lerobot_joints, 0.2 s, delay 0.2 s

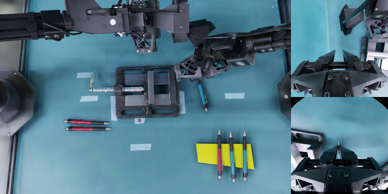R joints -13 13 30 0 47 66, 77 -134 20, -1 -1 -100, 18 -98 1, 8. L joints 13 14 4 29 47 3, 188 -8 168, 46 -35 -82, -87 0 -49, 27. Camera -156 1 782, 22 3 -98, -1 -100 -4
{"right_j1.pos": -13.1, "right_j2.pos": 13.4, "right_j3.pos": 30.3, "right_j4.pos": 0.3, "right_j5.pos": 46.8, "right_j6.pos": 66.0, "right_grip.pos": 12, "left_j1.pos": 13.4, "left_j2.pos": 13.5, "left_j3.pos": 3.9, "left_j4.pos": 29.4, "left_j5.pos": 46.8, "left_j6.pos": 2.7, "left_grip.pos": 38}

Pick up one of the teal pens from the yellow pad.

{"right_j1.pos": -13.3, "right_j2.pos": 14.0, "right_j3.pos": 31.0, "right_j4.pos": -0.3, "right_j5.pos": 45.4, "right_j6.pos": 61.6, "right_grip.pos": 0, "left_j1.pos": 13.4, "left_j2.pos": 13.5, "left_j3.pos": 3.9, "left_j4.pos": 29.4, "left_j5.pos": 46.8, "left_j6.pos": 2.7, "left_grip.pos": 38}
